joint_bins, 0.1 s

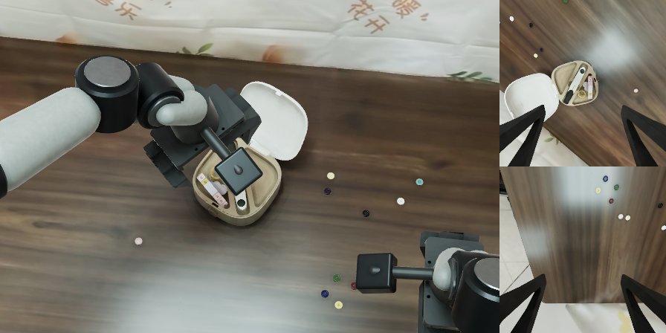R joints -53 73 -74 -142 -6 59 -57, 302 -175 172, 0 0 -100, 100 0 0, 89. L joints -67 46 -72 -90 -8 -14 -64, 455 119 189, -2 -22 -98, -69 71 -15, 89. Camera 21 21 1118, 42 5 -91, 12 -99 0

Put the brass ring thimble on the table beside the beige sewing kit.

128 128 128 128 128 128 128 253 122 126 119 131 126 131 128 253
